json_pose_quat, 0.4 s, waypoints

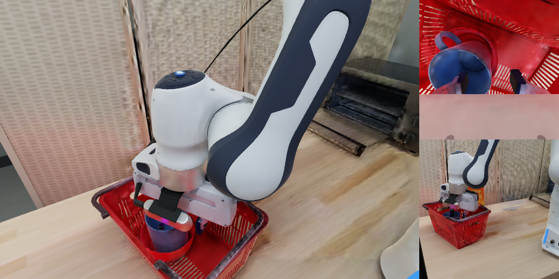R 317 352 105, 5 3 -100, -84 -54 -6, 63. Camera 8 477 502, 72 -45 -53, -54 -84 -2
{"arm": {"position": [0.317, 0.352, 0.105], "rotation": [0.027, -0.878, 0.478, -0.013], "gripper": 0.063}}

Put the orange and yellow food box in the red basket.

{"arm": {"position": [0.348, 0.316, 0.193], "rotation": [0.051, -0.832, 0.552, 0.000], "gripper": 0.064}}
